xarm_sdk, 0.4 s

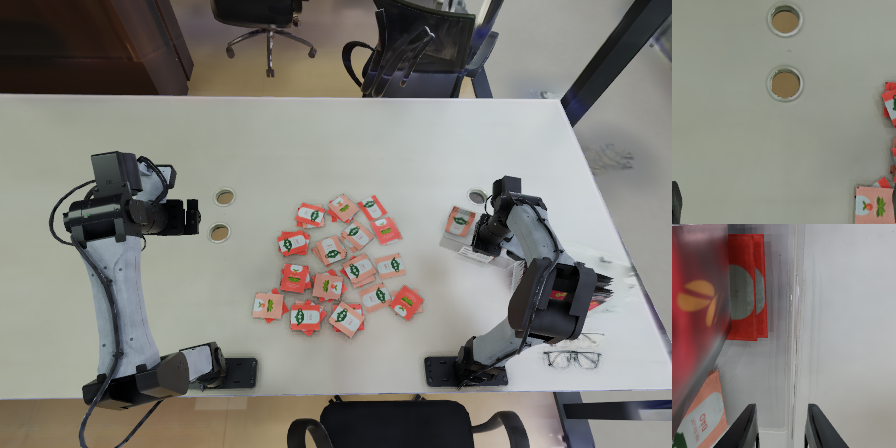R 311 -374 78, 8 -2 -100, -93 36 -8, 24. L 273 356 304, 48 1 -88, 2 -100 0, 98. Camera -88 38 969, 46 -3 -89, -1 -100 2
right.set_servo_cartesian([310.8, -373.8, 77.7, -175.2, 0.7, -111.2])
right.set_gripper_position(205)
left.set_servo_cartesian([272.9, 356.5, 304.4, -179.8, -28.6, 1.2])
left.set_gripper_position(850)

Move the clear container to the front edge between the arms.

right.set_servo_cartesian([306.8, -373.9, 63.9, -177.4, 0.4, -111.2])
right.set_gripper_position(136)
left.set_servo_cartesian([273.0, 356.4, 304.6, -179.9, -28.7, 1.2])
